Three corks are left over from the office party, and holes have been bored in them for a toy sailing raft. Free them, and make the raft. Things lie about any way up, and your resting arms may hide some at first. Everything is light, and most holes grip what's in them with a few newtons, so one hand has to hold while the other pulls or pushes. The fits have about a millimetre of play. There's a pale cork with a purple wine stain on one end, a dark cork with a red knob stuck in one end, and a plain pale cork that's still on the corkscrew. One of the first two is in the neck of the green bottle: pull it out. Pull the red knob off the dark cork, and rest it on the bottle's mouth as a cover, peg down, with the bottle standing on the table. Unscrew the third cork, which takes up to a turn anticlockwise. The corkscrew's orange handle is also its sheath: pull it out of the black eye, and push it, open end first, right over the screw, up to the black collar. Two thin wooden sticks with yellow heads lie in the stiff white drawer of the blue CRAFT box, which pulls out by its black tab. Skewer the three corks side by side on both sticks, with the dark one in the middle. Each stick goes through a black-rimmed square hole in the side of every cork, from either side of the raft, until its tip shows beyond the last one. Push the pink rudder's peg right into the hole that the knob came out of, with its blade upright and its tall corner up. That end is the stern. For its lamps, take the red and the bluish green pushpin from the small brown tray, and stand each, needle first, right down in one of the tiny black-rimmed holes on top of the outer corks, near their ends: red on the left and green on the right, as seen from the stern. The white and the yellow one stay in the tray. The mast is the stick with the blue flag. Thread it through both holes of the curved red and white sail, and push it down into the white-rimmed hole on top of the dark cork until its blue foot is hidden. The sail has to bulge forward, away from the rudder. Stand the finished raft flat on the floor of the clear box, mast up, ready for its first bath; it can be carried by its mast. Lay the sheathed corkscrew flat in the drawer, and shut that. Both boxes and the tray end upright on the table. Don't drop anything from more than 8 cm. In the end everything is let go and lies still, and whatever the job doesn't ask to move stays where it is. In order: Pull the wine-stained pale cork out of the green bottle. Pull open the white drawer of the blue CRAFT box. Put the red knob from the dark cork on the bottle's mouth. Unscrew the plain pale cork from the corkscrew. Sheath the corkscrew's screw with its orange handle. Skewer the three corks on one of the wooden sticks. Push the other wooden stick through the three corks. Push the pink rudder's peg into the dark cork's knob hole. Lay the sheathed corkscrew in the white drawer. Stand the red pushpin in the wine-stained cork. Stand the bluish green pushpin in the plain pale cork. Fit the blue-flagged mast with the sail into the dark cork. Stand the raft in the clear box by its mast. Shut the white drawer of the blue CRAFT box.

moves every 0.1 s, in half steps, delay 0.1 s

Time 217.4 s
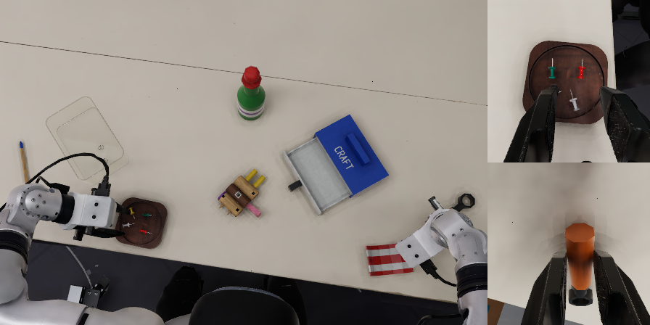C574 R595741285522596516442500581019e582675238 L448730284567573491487499401033e422671252

L495506505504510501500
L501508504504510501500
L501510504504510501500
L501508506504508499500
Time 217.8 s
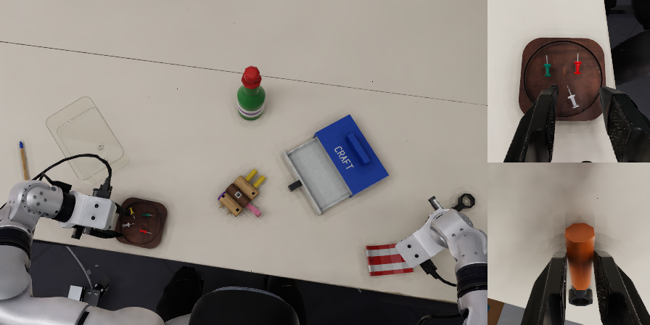C574 R595741285522596516442500581019e582675238 L448732284566574486480499402033e422674253

L497502507
L495498507
L495496509
L495496509
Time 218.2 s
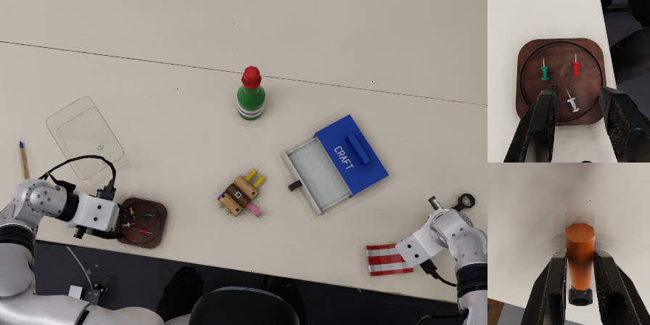C574 R595741285522596516442500581019e582675238 L449733283566573484476500403033e422675254

L495496509
L497496507
L499496504
L501498504
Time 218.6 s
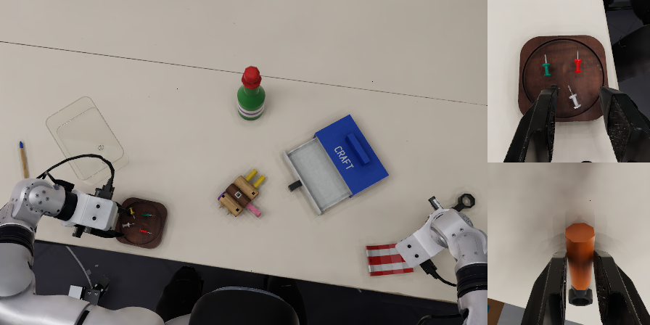C574 R595741285522596516442500581019e582675238 L448733284566574485476501403033e422675254

hold
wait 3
R498474500500494500490 L508510497500500500493
R498446500500488500490 L515518494500502500493
R485434506500474502490 L522528487498502500493
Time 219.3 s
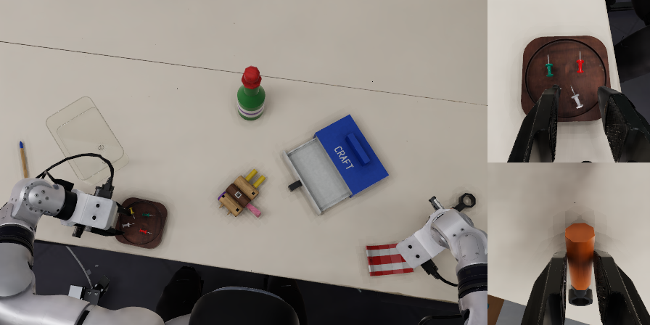C574 R596739285523596516440501580019e582673238 L449733285566574486477502403029e422675254

R471440510499462504490 L522532483
R455448513499454504490 L521534481496502503494
R449450514498452502490 L521534481
R438456517498452500490 L516526484
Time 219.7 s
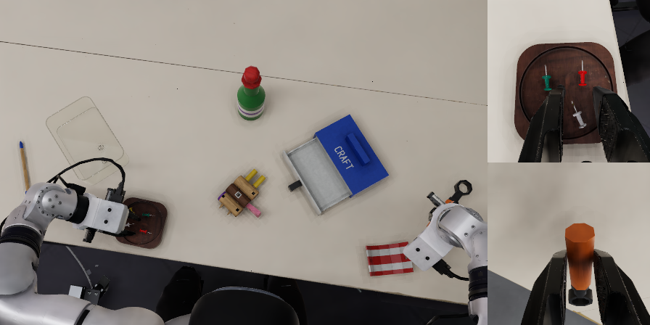C574 R591728287517597520424500565019e582669236 L453737283566574486476502403021e423677254

R430458520498452500490 L510520486
R451474513498468500490 L502512490
R447480514498470502490 L501508490
R438480519498468502490 L499508490
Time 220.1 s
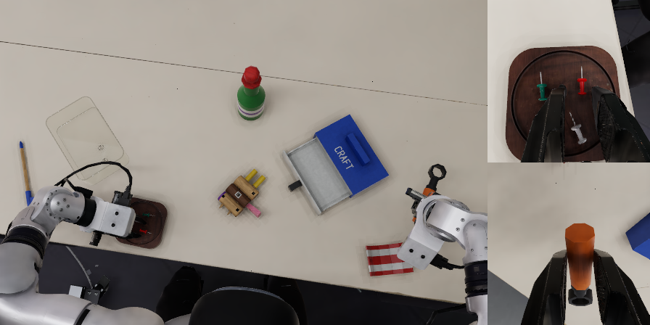C574 R582722290513597522411501545019e581668238 L454739283566574485476502403020e423677254

R440482519501470504490 L499508490
R438484517500470502490 L499508490496502501480
R430486520500466502490 L501506490496502501480
R436486520501470504490 L500506498498500500492
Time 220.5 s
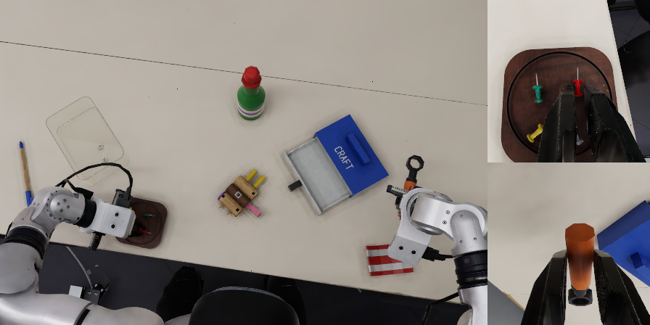C574 R572720293509597523404502528019e580668242 L454739282566574484475502403007e423677254

R436492520498468502490 L500506498498498500495
R431492522498464502490 L500504498498498500495
R438494519501470504490 L500504498498498502495
R445502514500470502490 L500506498
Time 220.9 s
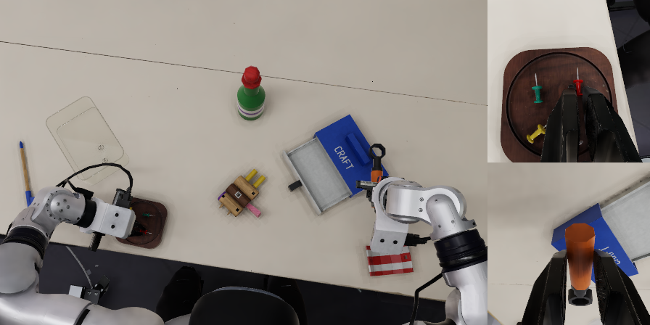C574 R560718297502597524400501507019e578670249 L454739282566573484474502403005e423677254

R438506519500464500490 L500504498
R429512525500456500490 L500504498
R441514523502458500490 L500504498
R466510515502472500490 L500504498
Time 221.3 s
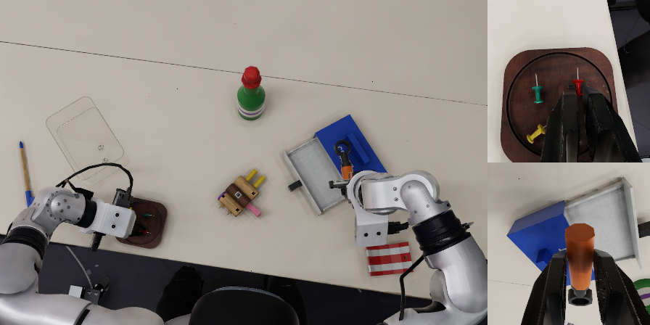C574 R549721299496597522401500485019e574672256 L454739282566574484475502403005e423677254

R474514514502472500490 L500504498
R475522512500472500490 L500504498
R473524510500470502490 L500504498
R487520508502478500490 L500504498
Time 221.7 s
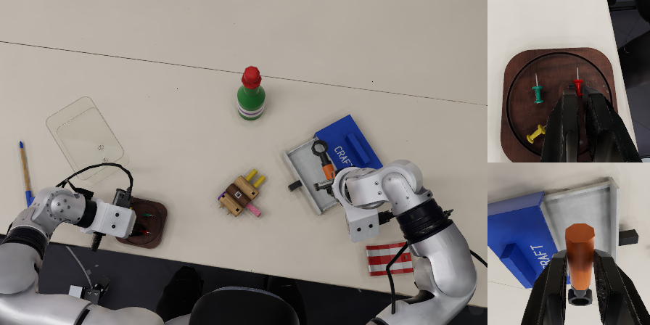C574 R543725301492597521405499467019e571676260 L454739282566574484475502403005e423677254

R495516507504484499490 L500504498
R495514507502488500490 L498504498
R495512505502490502490 L500504498
R493512505502490502490e498494502 L500504498
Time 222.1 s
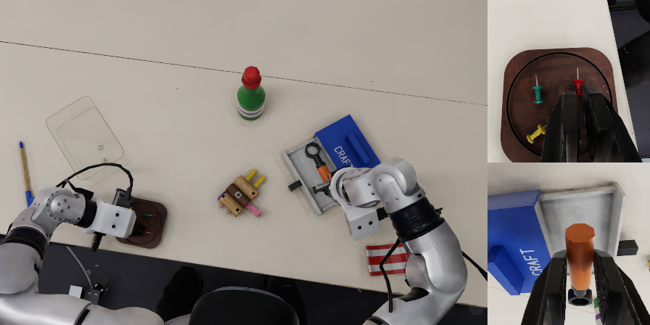C574 R543728302490597520409499459019e570679261 L454739282566574484475502403005e423677254

R495512505502490500490e502488500 L500504498
R495512505502490500490 L498504498
R494510501500494500490 L498504498
R494502503 L500504498
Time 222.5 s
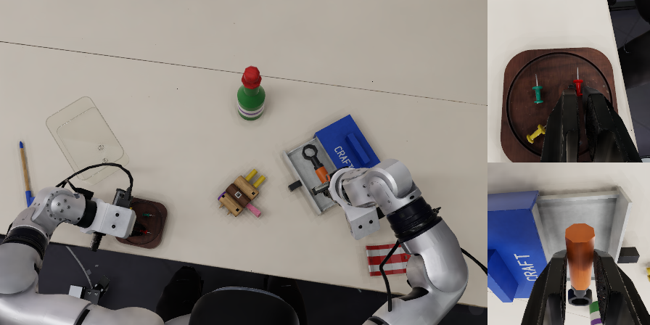C574 R543731302489597520411499455019e570678261 L454739282566574484475502403005e423677254

R494500501 L500504498
R494498501 L500504498
R494498501 L500504498
R494498501 L500504498
R494498501 L500504498
R496498503 L500504498
L500504498
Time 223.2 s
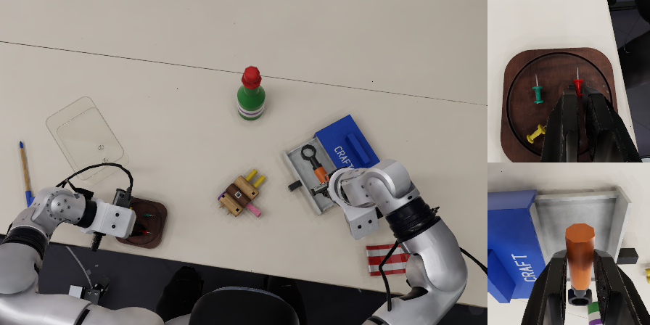C574 R542731302489597520411499454019e570678261 L454739282566574484475502403005e423677254

L500504498
L500504498
L500504498
L500504498
R500512500502500500490 L498504498
R498522498504502501490 L500504498
R498524498 L500504498
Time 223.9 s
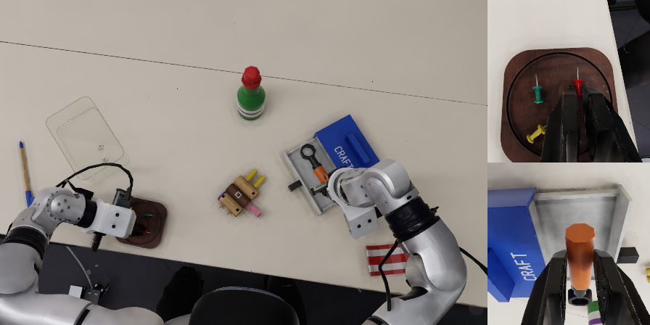C574 R542732302489597520411499454019e570679261 L454739282566574484475502403005e423677254

R498522498 L500504498
R502518502 L500504498
R500520498e502500500 L498504498
R502520498e500498500 L498504498
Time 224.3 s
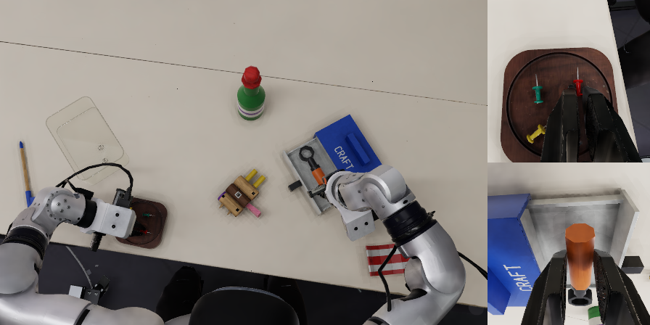C574 R541735302488597522411500455019e570681260 L454739282566574484475502403005e423677254

R503520495 L500504498
R502518498 L500504498
R502516498 L500504498
R501514496 L498504498
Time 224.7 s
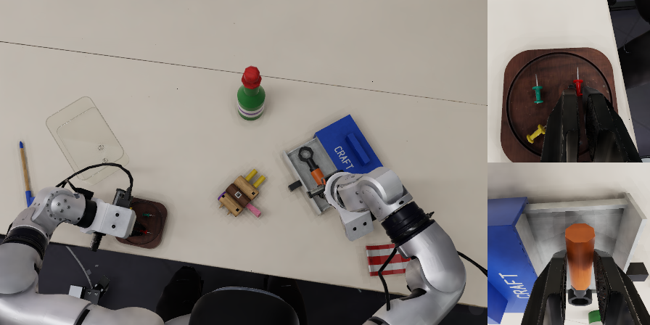C574 R541737303488597523411500455019e570681260 L454739282566574484475502403005e423677254

R503510495 L500504498
R503508493 L500504498
R501506494 L500504498
R501506494 L500504498
R501506494 L500504498
R501506496 L500504498
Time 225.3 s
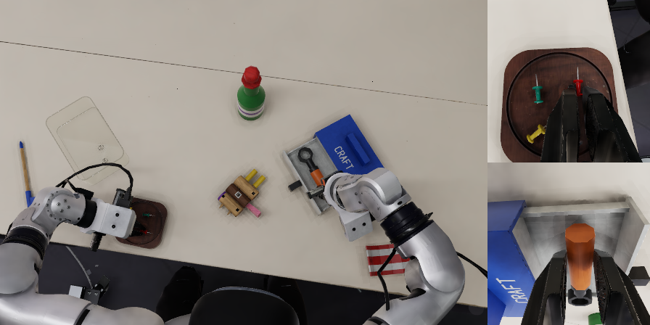C574 R541738302488597522411500455019e570681260 L454739282566574484475502403005e423677254

R502502498 L500504498
L500504498
L500504498
L500504498
L500504498
L500504498
R502500500500500500514 L500482498502502502495
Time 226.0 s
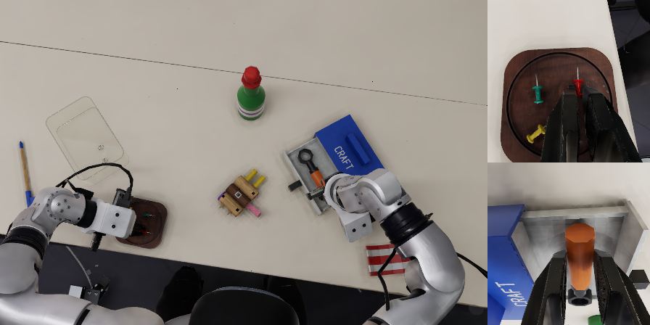C574 R542739302488597522411500455019e570681260 L454739282566574484475502403005e423677254

R500500500500500500511 L500462498505506503495
R501472496500500500509 L504460499515516506495
R502444490 L511468504526524508495
R498436488498504516506 L513478506532530511495
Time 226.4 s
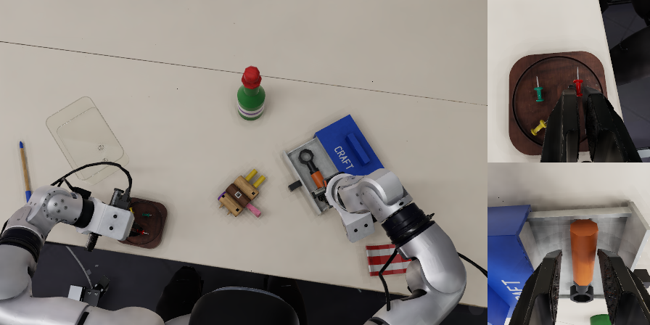C574 R543737302490597522410501455028e571680260 L454735281562577485471505404005e422672253

R488448490497508533506 L517478508534532511495
R485460494494512541508 L522480509534532511495
R481464495494514543506 L522480511534530511495
R481468497492518544508 L524482513534530513495
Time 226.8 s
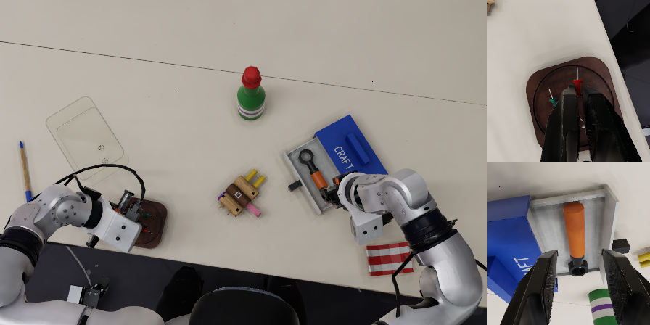C574 R542728300476595521409486460036e574677256 L456732282554583490454520413005e422668251

R479472497492520544506 L526482514534530513495
R476474500492522544508 L531482516534530513495
R474476500492524542506 L533482517534530513495
R472478500490526540508 L533482517534530513495
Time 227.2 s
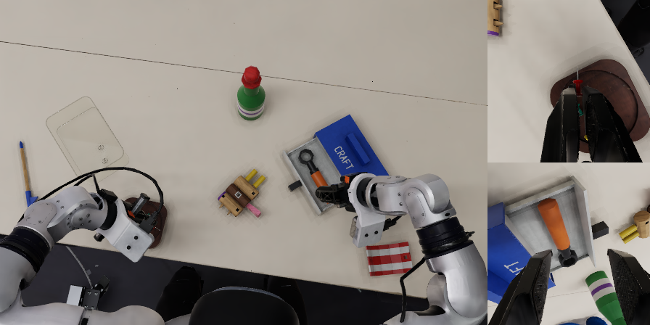C574 R540725299457588521411463473046e576677253 L461730284547588498438531428005e422665250

R473480498488526540506 L533484519534528513495
R473484498487528538508 L535484521534528513495
R472486500485528537505 L537484521534528513495
R468488503485530535507 L539486520536530513495
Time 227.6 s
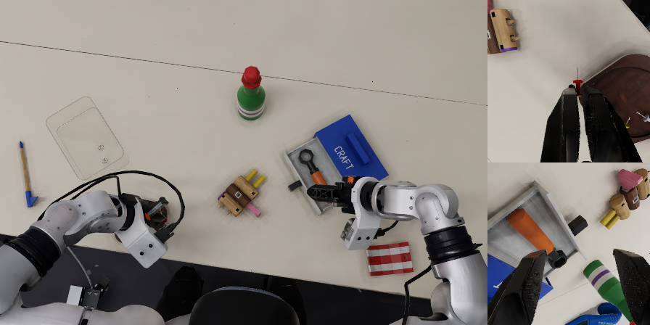C574 R536723298443579522418444491055e578678250 L466727287540591508425538446005e423664251

R469492498483530535506 L539486520537530515495
R469496497481530533508 L540488522537530515495
R469496498479530534506 L540488522535528515495
R467498499478530532508 L538488523534528513495
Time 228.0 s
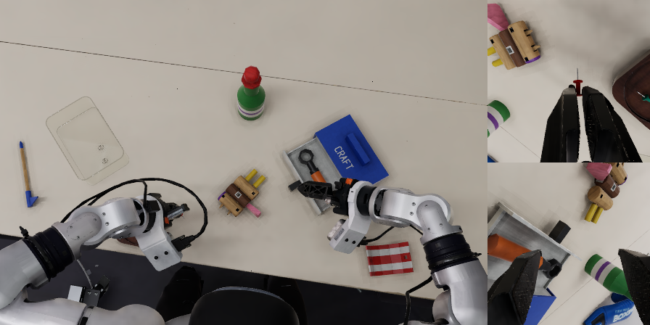C574 R531723298434570526430430511063e579680248 L474726289536591519414540468005e423667254

R469500498476530530505 L538488523536528513495
R469502498476528530507 L536490523537528515495
R469504498474528528505 L536490523537528515495
R467506499472528528508 L534492521537528515495
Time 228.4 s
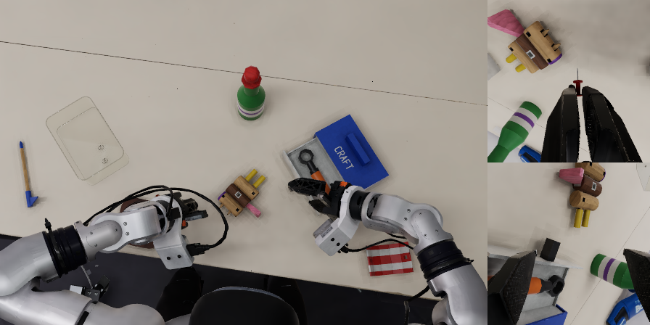C574 R527724297428563529445423532071e579683246 L480725293533589531408538490005e424672258

R469506498472528526505 L531494520537528515495
R471510496469528525506 L531496518536528513495e513536520
R471512496469528525500 L531496518536530513495e513536518
R469512497467526525500 L525496519539530514495
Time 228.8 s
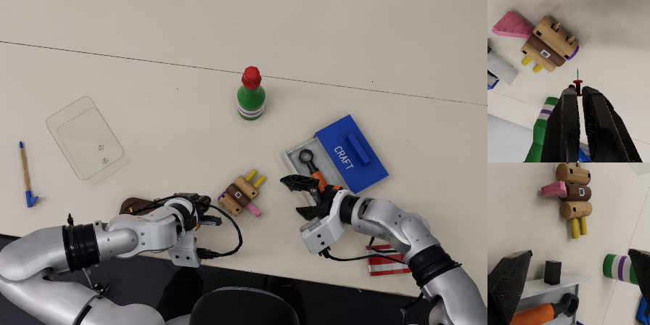C574 R522726297425558531463424553079e579685245 L486725295533585542406531512005e427677262

R471514498467526525500 L523494521539530514495
R473514496465524523500 L520500513537528515495
R475516496465524523500 L520504509535530515495
R475516496463522522500 L516504510537530515495
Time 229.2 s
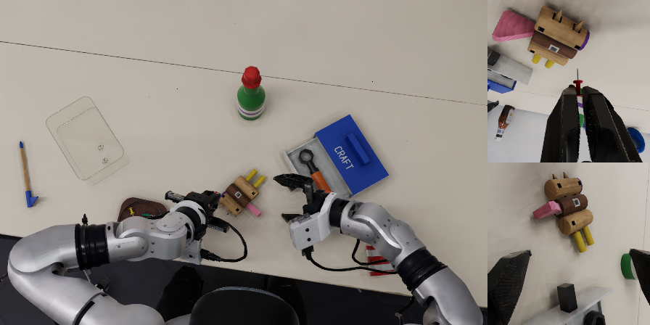C574 R518729297422554532482432571080e577689245 L490726298535577553408519533005e429682264

R477518495463522522500 L515506506537530515495
R481516495466518519500 L511512504530524510495
R485514494472514516500 L509514503521518507495
R487510496478512513500 L505514503515512506495
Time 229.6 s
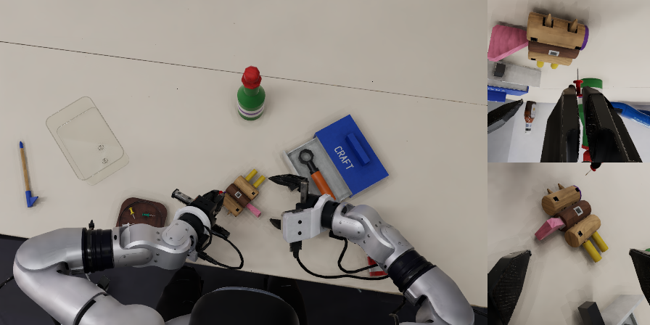C574 R514732296420551531498446584080e576692246 L492728299538570561413505549005e429685264

R490508498482510513500 L507510503513510504495
R490510498480510513500 L504504501509506503495
R487510496476510514500 L504498501506504501495
R487512496474510514500 L504496499
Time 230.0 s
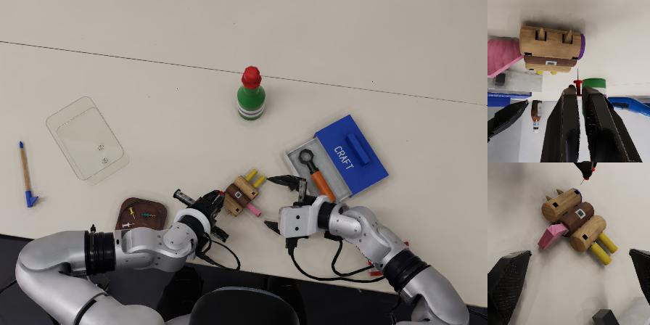C574 R512733296419550530506456589080e575694246 L492730299539567563415500552005e429686264

R491508497481508511500 L504496499
R495504497489504508500 L506496499
R497500496495502505500 L506496499
R495500497 L504496499
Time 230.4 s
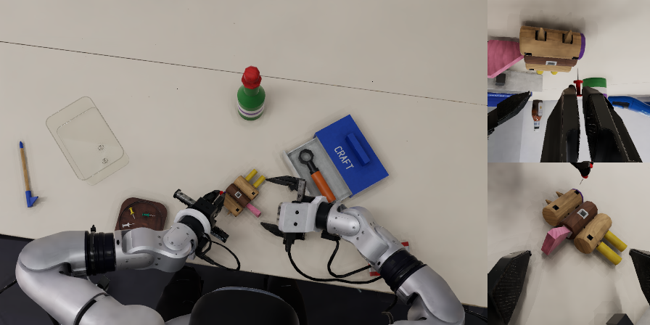C574 R512735296418549529512465593080e574695246 L492730299539567563415500553005e429687264

R495498497 L502496500
R496498499
R496498499
hold
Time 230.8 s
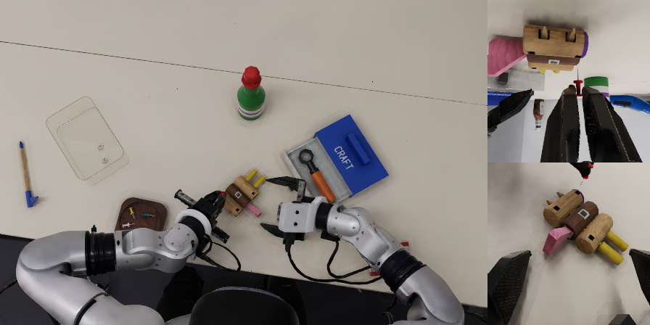C574 R511735295417548529512466593080e574695246 L492730299540567563415500553005e430687264

hold
hold
L500504502
L500510500
L500516500
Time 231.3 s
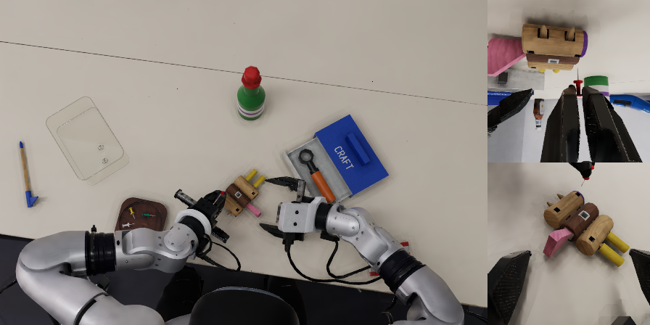C574 R511735295417548529513466593080e574695246 L492730299540566563416499554005e430687264

L500514498
L500508500
L500506498
L500506498
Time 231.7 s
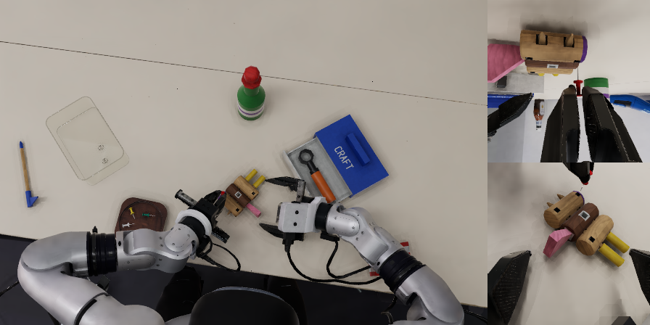C574 R511735295417548529513466593080e574695246 L492731299540566564416499554005e430688264

L500504498
L500504498
L500504498
hold
hold
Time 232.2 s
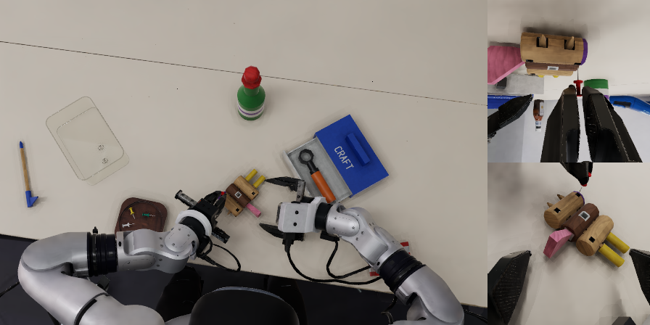C574 R511735295417548529513466593080e574695246 L492732299540566564415499553005e430688263

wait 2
L500504500
L502508500
L500512500
L500514500
L500516502
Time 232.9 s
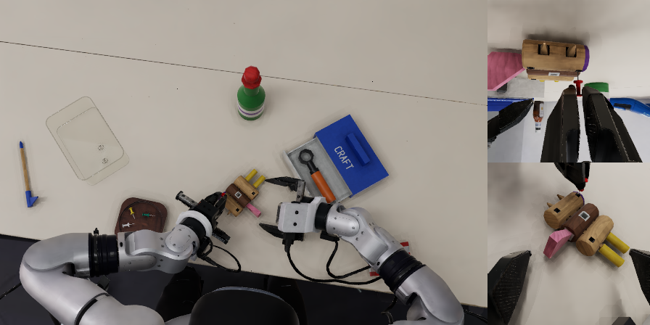C574 R511735295417548529513466593080e574695246 L492734299540567563415500553005e430689263

L500516502
L498510502
L498504500
L498504498
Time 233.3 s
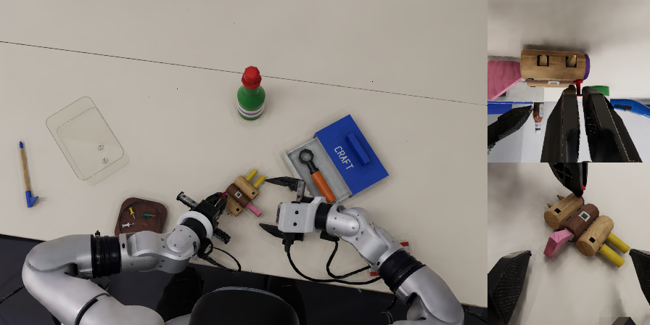C574 R511735295417548529513466593080e574695246 L493735299540566564415500553005e430690263

L498504498
L498504498
L498504498
L498504498
L498504498
L498504498
L498504498
L498504498
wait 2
L498502498498500500514
L498502498498500500511
L500500498500500498508
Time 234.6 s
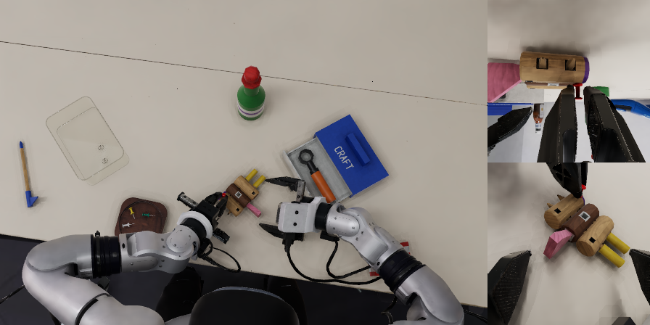C574 R511735295417548529513466593080e574695246 L492736299539567563415499553011e430690263

L505494503
L504494501
L504494501
L494472487
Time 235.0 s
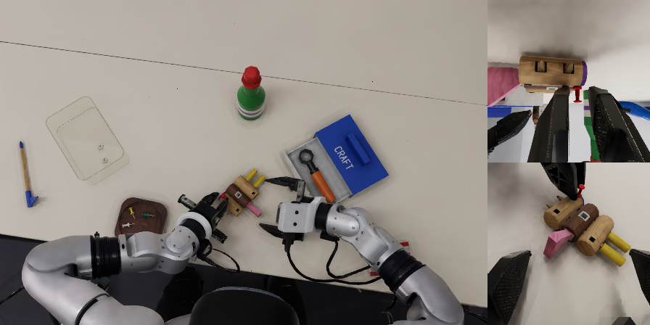C574 R511735295417548529513466593080e574695246 L492737299539567563415500553015e430690262

L483450470
L483454470491492493500
L491470479478482489500
L490484487471474484500
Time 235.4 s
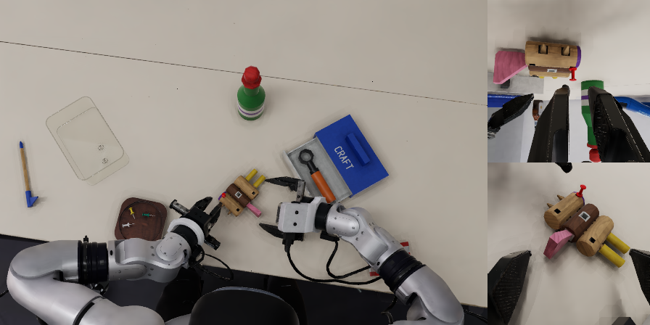C574 R511735295417548529513466593080e574695246 L489731295539568562414502552015e427685260

L485486492469472484500
L481488495469470484500
L479490493469470484500
L475490496471470484505
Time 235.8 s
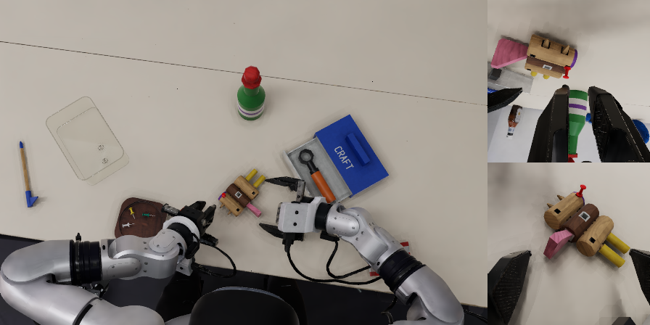C574 R511735295417548529513466593080e574695246 L486729293535576555408517535015e425681259

L473490496471470482505
L471492496469470482500
L469492495469470482500
L467494497469470482500
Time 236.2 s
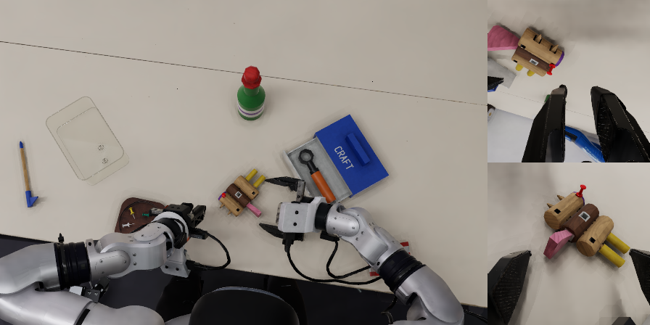C574 R511735295417548529513466593080e574695246 L481727292533582547406530515019e423675256

L464496499469470482500
L462496500467470483500
L460498500467470485500
L460498500467470485505
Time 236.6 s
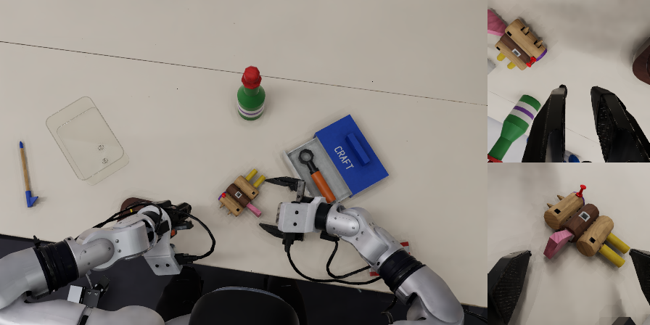C574 R511735295417548529513466593080e574695246 L474727291533587537408539492019e422667252

L460496504469468482505
L458496504469468482500
L458496506469468482500
L456498504469468484500
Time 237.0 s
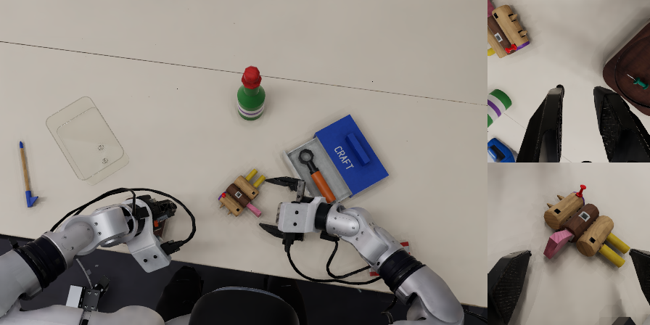C574 R511735295417548529513466593080e574695246 L467727291536590526415543469024e422663249

L456498504469468484500
L456498504469468484500
L454500505469468484500
L458500502469468484505
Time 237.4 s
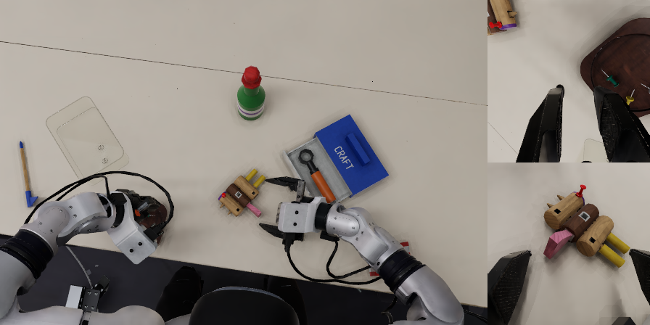C574 R511735295417548529513466593080e574695246 L460727291540590516426542447024e423663249

L460500504469468484505
L462500506469468484500
L462500506469466482500
L465500507469466484500
